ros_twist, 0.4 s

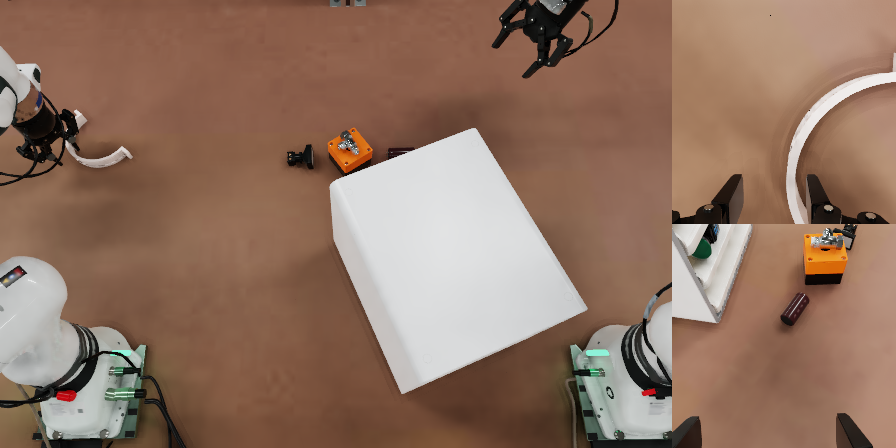R 576 -323 207, -32 48 -82, 84 55 0, 89. L 470 667 49, -1 3 -100, 78 -62 -3, 46. Camera -112 18 1019, 38 2 -93, 0 -100 -2

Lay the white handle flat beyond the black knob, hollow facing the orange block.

right_twist: {linear: {x: 0.000, y: 0.000, z: 0.000}, angular: {x: 0.00, y: 0.00, z: 0.00}}
right_gripper: {position: 0.089}
left_twist: {linear: {x: 0.000, y: 0.000, z: -0.024}, angular: {x: 0.00, y: 0.00, z: 0.00}}
left_gripper: {position: 0.045}
